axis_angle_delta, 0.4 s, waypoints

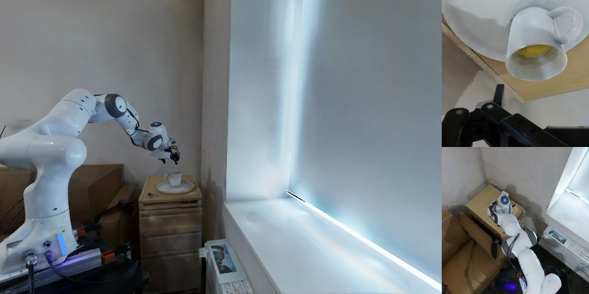R 787 331 229, 51 22 -83, -39 92 0, 88. Camera -204 -844 553, 79 59 -13, 60 -80 2

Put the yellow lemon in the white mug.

position: -0.4 -0.4 1.4; rotation: 0.28 -0.70 -0.66 0.6
